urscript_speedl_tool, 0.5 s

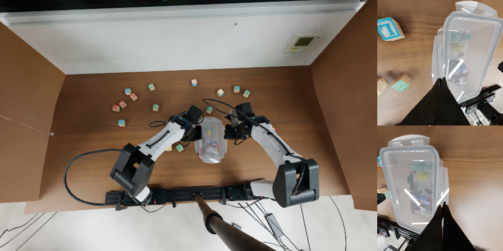R 196 818 264, -30 95 11, 96 29 4, 0. L 40 820 256, 32 95 6, 95 -32 0, 0. Camera 918, 0 93 36, 100 0 0

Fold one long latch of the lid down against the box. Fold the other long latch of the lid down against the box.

speedl(in_tool([-0.013, 0.006, 0.028, -0.02, -0.11, 0.03]), a=5) # right
rq_move(255) # right
speedl(in_tool([-0.008, -0.016, 0.033, 0.05, -0.06, -0.02]), a=5) # left
rq_move(255) # left
